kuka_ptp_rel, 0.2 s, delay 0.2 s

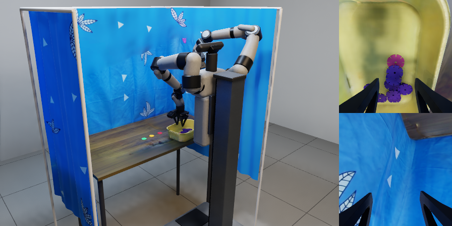R joints -148 58 -119 -106 -17 -34 -59, 362 -245 438, 49 -39 -78, 35 91 -24, 59. L joints -83 -2 -106 -86 -95 -51 -1, 298 -59 75, -1 0 -100, 99 16 -1, 45. Camera -1081 1152 824, 73 -59 -34, -63 -78 0

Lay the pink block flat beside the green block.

R: GRIP(60.1)
L: PTP_REL {A1 1.04, A2 -0.40, A3 -0.51, A4 0.74, A5 -0.36, A6 0.36, A7 -0.29}
L: GRIP(46.4)
